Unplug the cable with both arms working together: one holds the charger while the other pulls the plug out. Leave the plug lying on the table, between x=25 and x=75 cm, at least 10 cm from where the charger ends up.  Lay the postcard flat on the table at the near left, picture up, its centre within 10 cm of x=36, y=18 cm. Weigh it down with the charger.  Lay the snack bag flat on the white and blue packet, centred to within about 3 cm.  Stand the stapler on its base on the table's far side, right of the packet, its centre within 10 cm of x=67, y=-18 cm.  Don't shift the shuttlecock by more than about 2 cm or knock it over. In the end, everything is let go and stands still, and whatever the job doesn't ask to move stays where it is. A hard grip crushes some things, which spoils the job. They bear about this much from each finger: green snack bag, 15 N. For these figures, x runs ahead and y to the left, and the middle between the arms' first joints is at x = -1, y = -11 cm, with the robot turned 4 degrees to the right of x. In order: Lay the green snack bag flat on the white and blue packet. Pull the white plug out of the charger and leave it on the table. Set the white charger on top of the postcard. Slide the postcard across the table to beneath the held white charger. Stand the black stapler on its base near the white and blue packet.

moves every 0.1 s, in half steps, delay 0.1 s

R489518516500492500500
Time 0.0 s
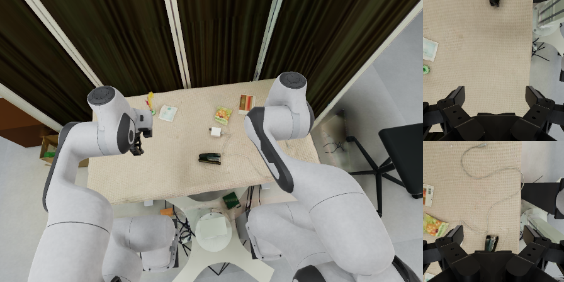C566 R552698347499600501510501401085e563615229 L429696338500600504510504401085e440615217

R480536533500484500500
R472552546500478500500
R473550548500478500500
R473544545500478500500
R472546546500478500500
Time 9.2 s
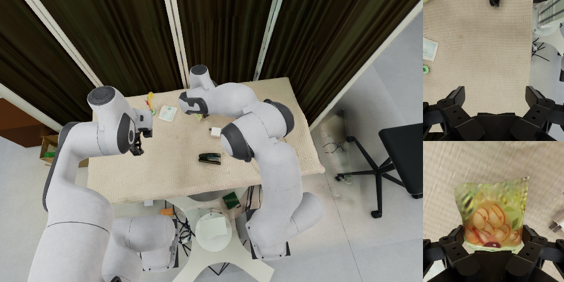C566 R481762412495600499558502418079e531639322 L429696338500600504510504401085e440615217

R431500511500536500500
R431500511500536500500
R430500513498534501500
R431500511498534501500
R432500513498536501500
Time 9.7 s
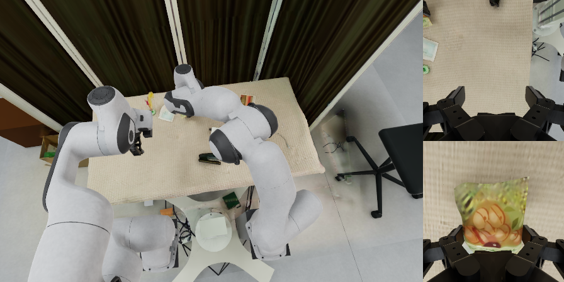C566 R462762414492600499528501404079e522647323 L429696338500600504510504401085e440615217

R431498511500536500500
R428498511498536501500
R430500513498536501500
R434502512498534501500
R460500510500522500500
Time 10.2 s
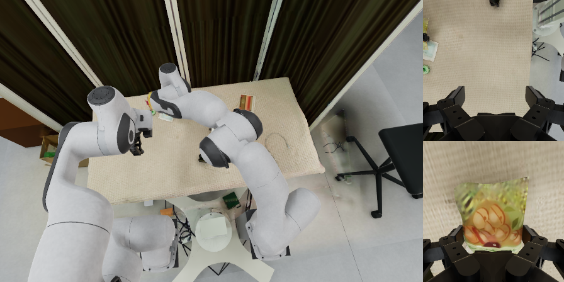C566 R444762416490600500495500400079e514657324 L429696338500600504510504401085e440615217

R468508507502514499500
R473514508500514500500
R465520506500514500500
R474512505500510500500
R486508505
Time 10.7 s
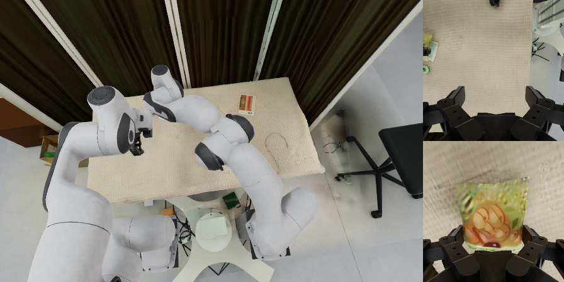C566 R435766417490599501481499402079e510667325 L429696338500600504510504401085e440615217

R494510505
R492516503
R491516502
R493506500
R497506500
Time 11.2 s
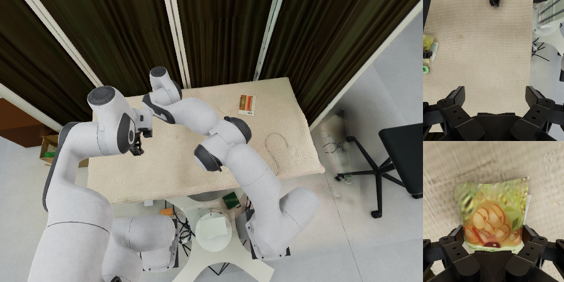C566 R433769418490599501480499402079e509672325 L429696338500600504510504401085e440615217

R498510501
R500514500
R498508501
hold
R498498501502500499506
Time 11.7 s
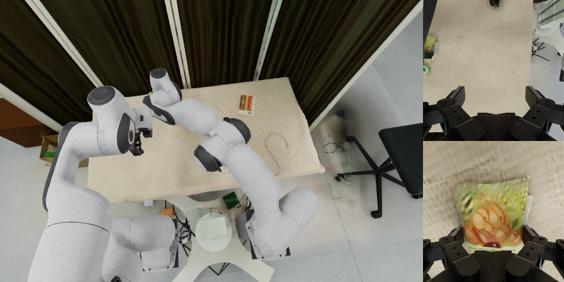C566 R433771418490599501480499402079e509674326 L429696338500600504510504401085e440615217

R498498501502500499506
hold
hold
hold
hold
hold
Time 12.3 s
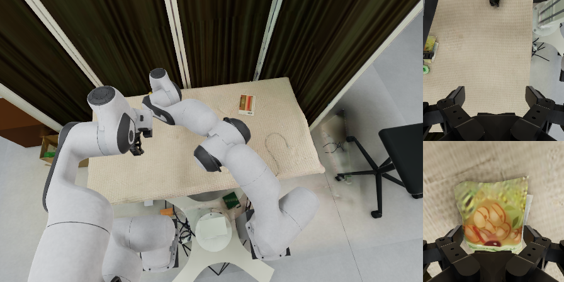C566 R432771418490600502481500402085e509673325 L429696338500600504510504401085e440615217

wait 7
R504476499
R509452498
R527438490500500503470
R541446482500500503470
R555476474501500504473
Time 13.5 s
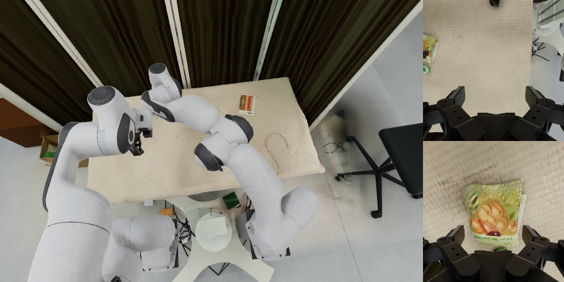C566 R436761418490599502480500402078e510665324 L429696338500600504510504401085e440615217

R559492469499498506482
R562500466500498507492
R563498468500498507500
R562496469500498507500 L518516511499502496490
R559498466500498507500 L536532525498504491490
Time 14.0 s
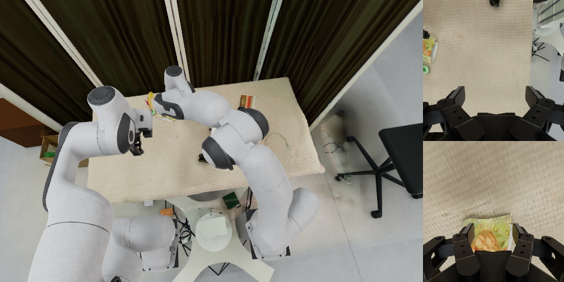C566 R451759411486599503481500402055e518646320 L429696338500600504509504401083e439615218

R562498469502498506500 L549546536499504488493
R562496466502498506500 L549546539499504488500
R562496466500500507500 L548540534500504490500
R562496466500500507500 L549542536499506488500
R563498468500498507500 L549542536500506487500
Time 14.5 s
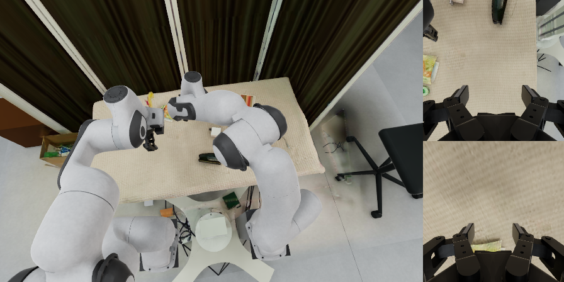C566 R467759404482598503482500402055e527635316 L441707345509600503506502400075e437610229

R560496467500498507500 L548542537500504487500
R560496467500498507500 L546542535499504488500
R562496469502498506500 L549542536499506488500
R560496467502498506500 L549542539499506488500
R560496467502498506500 L549542536500504487500
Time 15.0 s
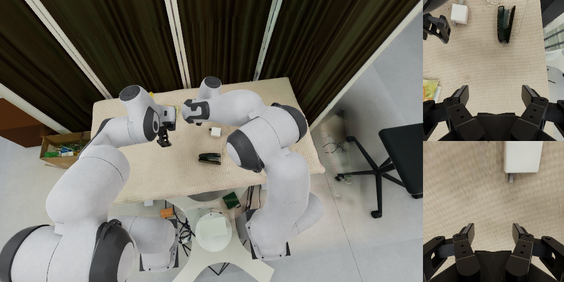C566 R483758397477597504483500401055e536627312 L453718354519598501501501400075e436607245

R560496467502500506500 L548542534499504488500
R562496469502500506500 L546542535499504488500
R560498467500498507500 L548542537499506488500
R560496467500498507500 L549542539500506487500
R562496469502498506500 L549544536500504487500
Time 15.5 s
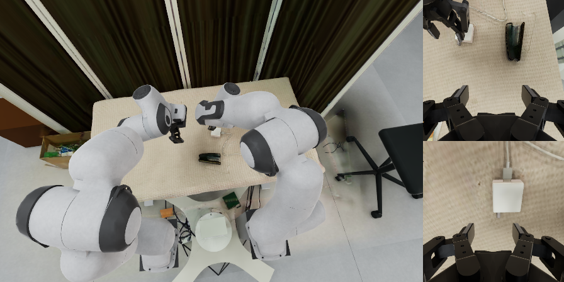C566 R499758390472596504484499401055e544621307 L466729362529596499496500400075e438607263

R560496467502498506500 L549542536499504488500
R560496467 L549542536499504488500
R562496469502500506500 L549542539499504488500
R556496471 L548544537500504487500
R550498470502498506500 L549544536500506487500
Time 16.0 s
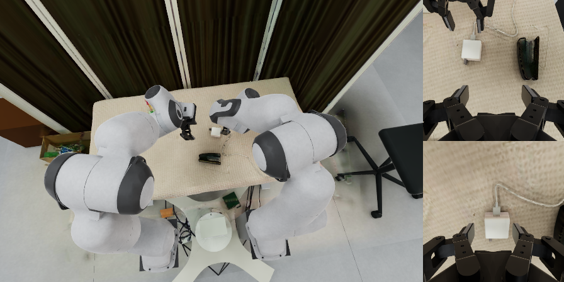C566 R515757383468595505484500401055e551616302 L478740370539592496492499400075e442611280

R527498482 L549542536500506487500
R507498492 L548542537499504488500
R494498499 L529526526500502493500
R498500497 L524520519501502494500
R503500498 L523518518501502494500
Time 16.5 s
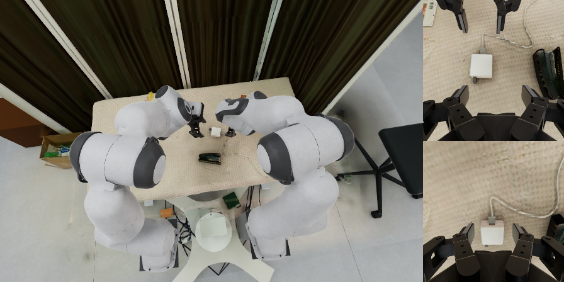C566 R519757381466594505485500401055e553615300 L488750378546588494488499401075e445618294

R502500496 L528526521500502493500
R502500496 L522524519
R502500496 L515512514499502496500
L513506510
L513512510499502496500
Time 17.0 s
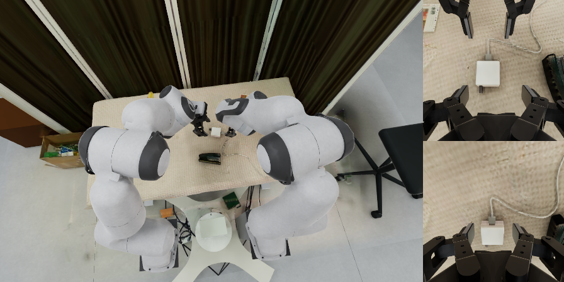C566 R520757381466594505485500401055e553615300 L493754381550587493486500401075e447622300

L510514510
L512510509499500496500
L512506509
L512508509500500497500
L506508505
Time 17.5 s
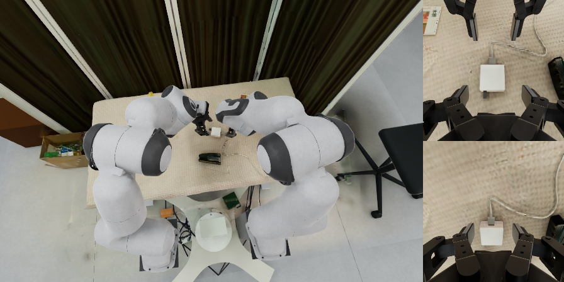C566 R520757380466594505485500401055e553615299 L496756383552585492485499401075e447624303

L504504505
hold
hold
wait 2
R494520505500500500485 L508520501
R488536507500498500485 L516538501
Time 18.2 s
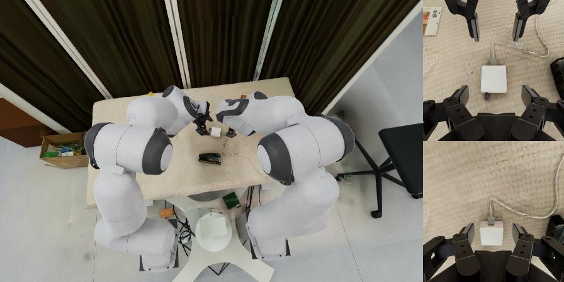C566 R520757380466594505485500401054e553615300 L497757383552585492485500401075e447625304

R489534508500498500488 L516534501
R490526510 L514524502
R490518507 L513514500
R490526503 L513522498
R492526503499500498492 L512522499502500499495
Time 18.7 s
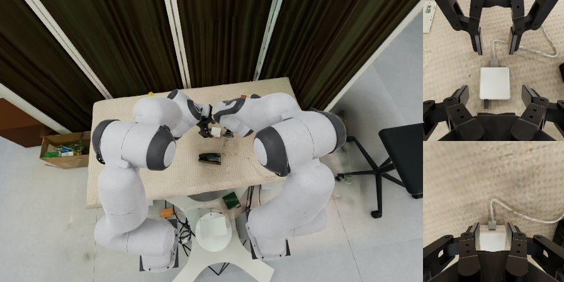C566 R517764381466594505486500401040e552618306 L500765383552585492485500401075e449629308

R494516505500500500492 L510514503502500499495
R494514505500500500493 L508510501
R495514504 L507510500
R495516504 L507512500
R495514504 L507512500
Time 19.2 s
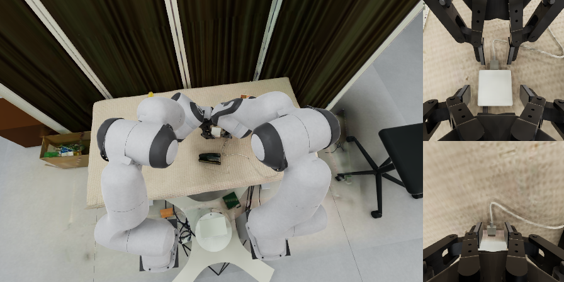C566 R516768381466594505486500401032e551621309 L502768383553585492485500401070e450631310

R495514504 L507510500
R497508502 L506506501
R498502504
R500502503500500500469 L500500500500500500460
R500502503500500500469 L500500500500500500460
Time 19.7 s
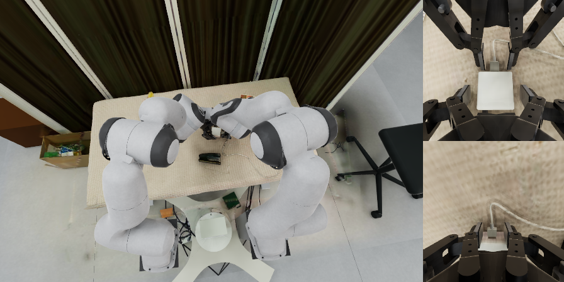C566 R515769382466594505486500401030e551622311 L504770383553585492485500401068e450632311

R500502500500500500471 L500500500500500500460
R500502500500500500481 L500500500500500500460
R500502500500500500487 L500500500500500500460
R499502498498500501487 L498500501500500500460
R499502498498500501487 L498500501500500500460
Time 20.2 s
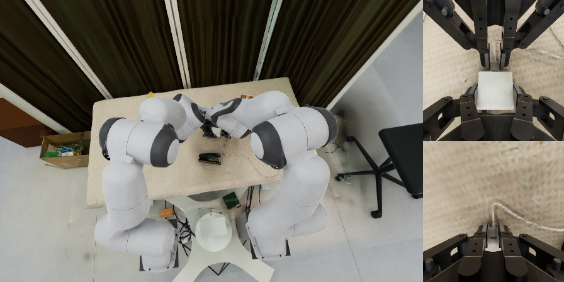C566 R515769382466594505486500401014e551622311 L504770383553585492485500401045e450632311

L498500501500500500460
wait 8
R506502498
R513502498
R518502497
R522502496
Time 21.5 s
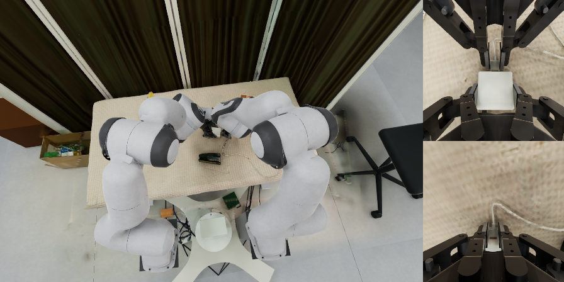C566 R516769382465594504486499401014e551622311 L504770383553585492485500401045e450632311

R526502495
R528502494
R514500499
R511496504 L507502492
R515496504 L505500494
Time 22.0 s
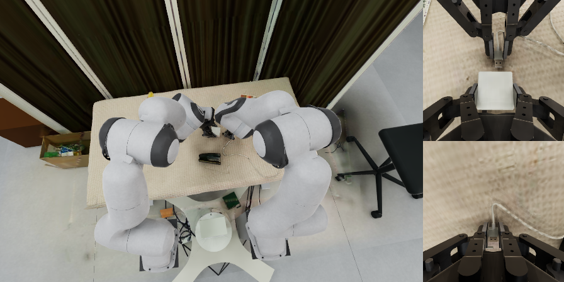C566 R520770380466594504486499401013e552622311 L503770383553585493486500401045e450632311

R515496504
R512496503
R505496504
R505496504
R505496504
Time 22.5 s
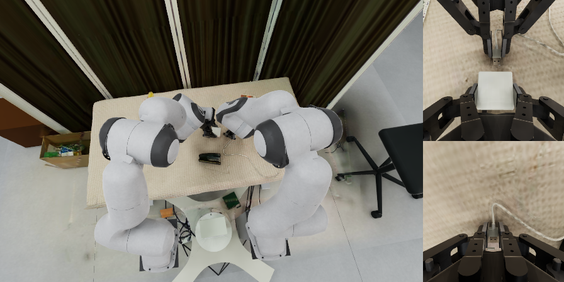C566 R521770380466594504486499401013e553622311 L504770383553585492485500401045e450632311

R505496504
R505496504
R502496503
R498496501
hold
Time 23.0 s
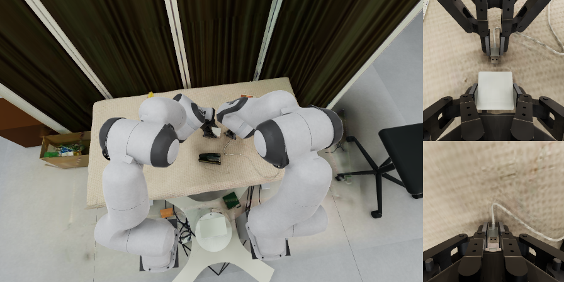C566 R522770381466594504486499401013e553621311 L504770383553585492485500401045e450632311

hold
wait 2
R500498500502500499522
R500500500502500499522
R500500500500500500522
R500500500500500500513
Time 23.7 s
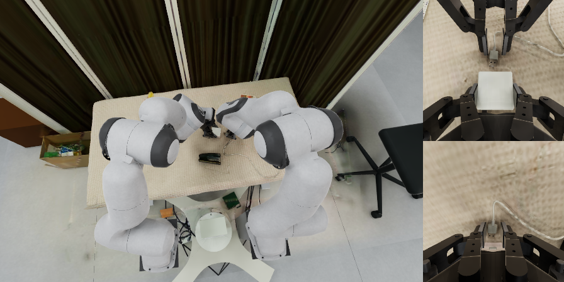C566 R522770381466594505486500401026e553621310 L504770383553585492485500401045e450632311

hold
hold
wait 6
R510476500 L488476501
R518452501 L478452504
R534442512494496495527 L464436502
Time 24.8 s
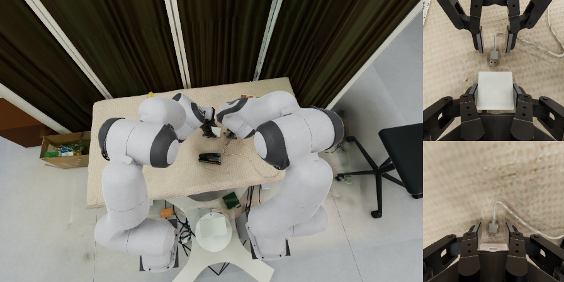C566 R523767381467594506486501401035e553621309 L502767383552585493486501401045e450631309

R542456523489492486527 L456440498
R548486544486490478525 L450454493498498501490
R545502554485488476516 L444458492498496501490
R543512558482486476507 L439468488500492500490
R546510558482486473500 L433480487499492498490
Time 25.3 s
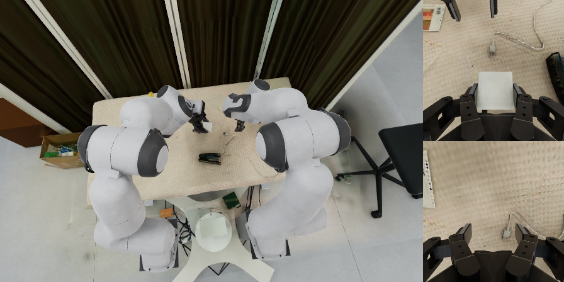C566 R533760390480598494495493400062e554620307 L490753383552585494488500401045e444622300

R544504559485488474500 L431492484499492498490
R543506558485488474500 L434494485499492498490
R546508558484488475500 L434494485502490499490
R547508560484488475500 L435496483502492499490
R545506561484488475500 L434496485502492499490
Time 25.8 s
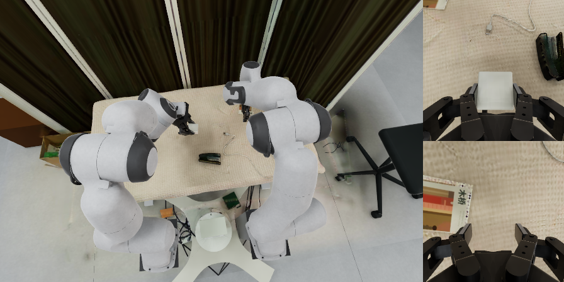C566 R545761404504598480504480402062e550630320 L472751379552585498497500400045e439618295

R545506557484488475500 L435498486499492498490
R526504535491492484500 L463496490
R523502530493494488500 L474496495502498499490
R525500526492492486500 L479498496502496499490
R528504534491492484500 L470500493
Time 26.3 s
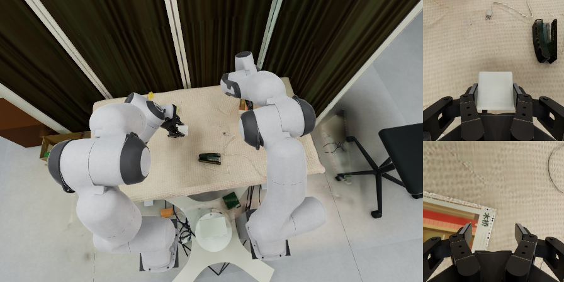C566 R553762415522593472508470405062e547641329 L460751377553585501502500400045e436616292

R518508527493496490500 L475498494
R516504518494496492500 L493498500
R516500515495496494500
R512502516497496492500
R512504513496498495500
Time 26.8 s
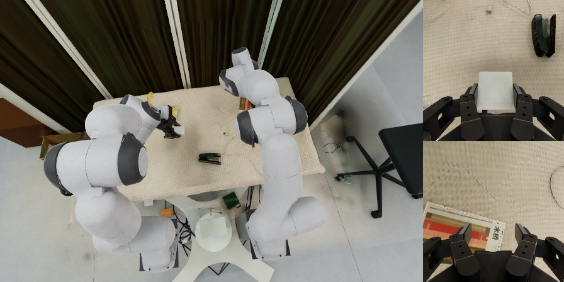C566 R558763421531590469510464407062e545649334 L456751376553585502503500400045e435616291

R511502512495498494500
R512502513496498495500
R511504514496496495500
R508502507
R504502502
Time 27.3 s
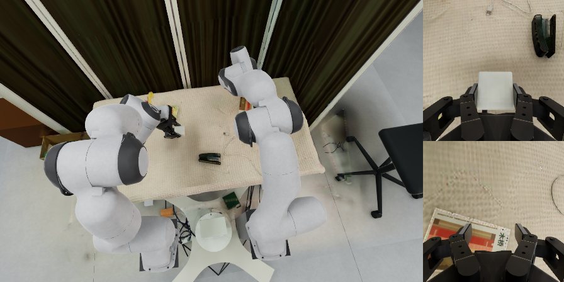C566 R560763424535588467511461408062e545654337 L456751376553585502503500400045e435616291

hold
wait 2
R504516502 L474498495500496500490
R507532502 L449498488500492500490
R505538504 L428496481500490500490
R502532503 L430494480500492500490
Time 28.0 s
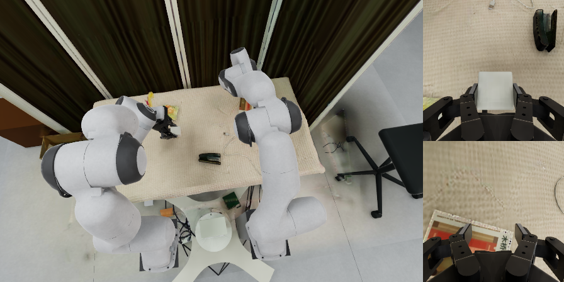C566 R561767424536587467511461409062e545656338 L449751375553585504507500400045e433615290

R472512493 L435494483500492500490
R447508482 L435496483500492500490
R426506471 L431496481500492500490
R430502470 L431496481498492501490
R437502472 L432496483498494501490
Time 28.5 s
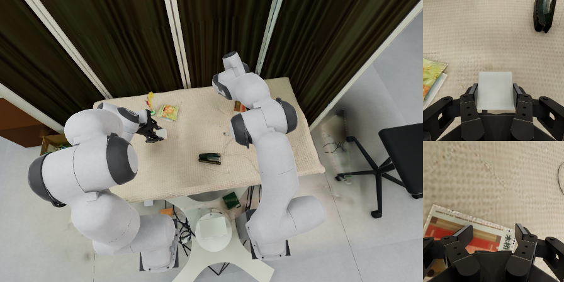C566 R550769420536587467511461409062e541657337 L431750371553585508516500401045e429614287

R437504472 L434496482500494500490
R433506470 L432494483500492500490
R432506469 L431494481500492500490
R436504471 L434494485500492500490
R436504471 L434496485500492500490
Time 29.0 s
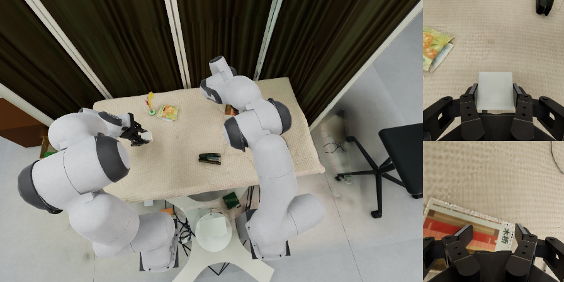C566 R534769414536587467511461409062e535654334 L413749367552585512523500403045e425614285

R436502468 L432498483500492500490
R435504466 L432498483500492500490
R435504466 L434498485500492500490
R438504467 L434498485498492501490
R436504465 L432498486497494500490
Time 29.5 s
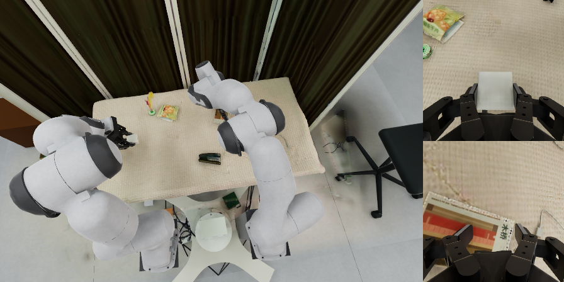C566 R518769407536587467511461409062e530652330 L396748363550585517531501405045e420615285

R437502462 L431498484499494498490
R437502462 L431496484500492500490
R440502463 L432498483500492500490
R441504461 L442498486500494500490
R440504460 L443498487499494498490
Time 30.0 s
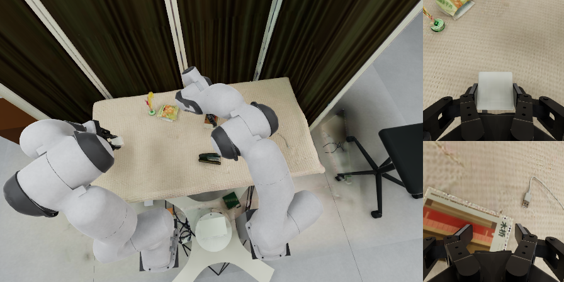C566 R502769398536587467511461409062e524651327 L378748359549585521538501408045e415616286

R441504457 L467500492
R441504457 L490498497
R443502457 L506500501
R443502457
R452492463
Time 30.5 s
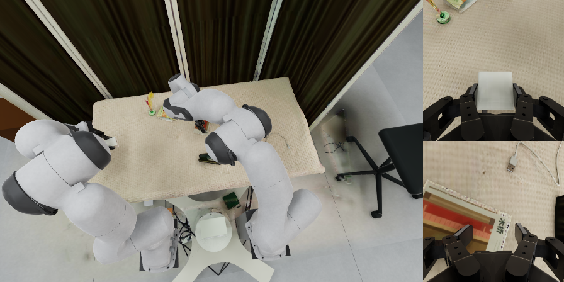C566 R487769388536587467511461409062e520650324 L373747358549584521540500408045e413617287

R462482469
R498474494
R524476512
R534484519
R527494512
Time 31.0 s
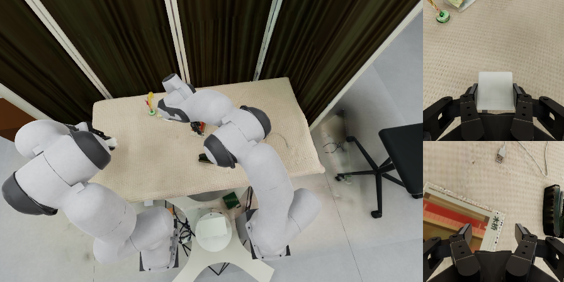C566 R484764386535587467510461409062e519647321 L373748358549584521540500408045e413617287

R518498507
R518500507
R517500510
R514500509
R513500508
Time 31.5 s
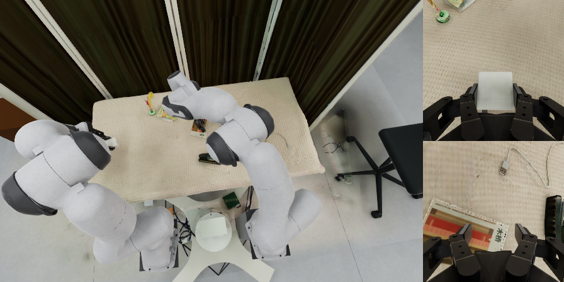C566 R488764388535587466510461409062e521647322 L373748358549585521540500408045e413617287

R513500508
R512502506
R507502502
hold
hold
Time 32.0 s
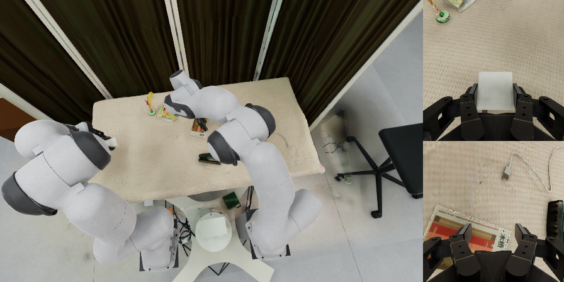C566 R491764390535587467511461409062e522647323 L373748358549585521540500408045e413617287

hold
R504512509
R507524520
R505530516
R500528507
R476512481
R452508463
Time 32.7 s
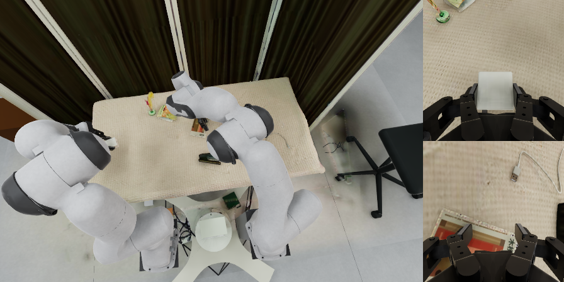C566 R491768392536587467511461409062e521650324 L373748358549585521540500408045e413617287

R437506449
R440504450
R449502455
R448504457
R443504453
